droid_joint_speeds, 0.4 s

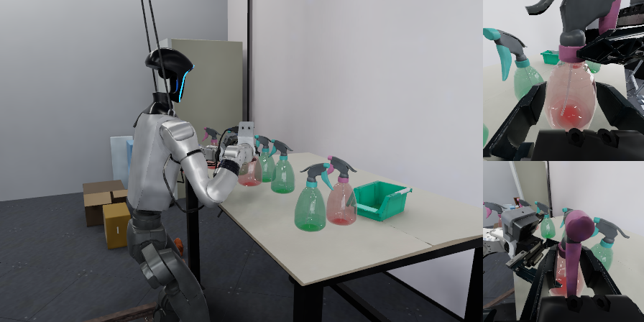R joints -28 -32 6 -38 43 45 17, 288 -8 174, 57 81 -11, 82 -57 1, 30. L joints -20 20 -5 -26 -17 32 -39, 289 3 126, 51 -86 -6, -86 -51 1, 68. Camera -276 -1116 409, 42 88 -22, 90 -43 0

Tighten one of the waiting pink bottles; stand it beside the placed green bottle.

[0.01, 0.02, 0.00, -0.02, 0.00, 0.01, -0.04, 1.00, 0.01, -0.01, 0.00, -0.04, 0.01, 0.03, 0.03, 0.66]
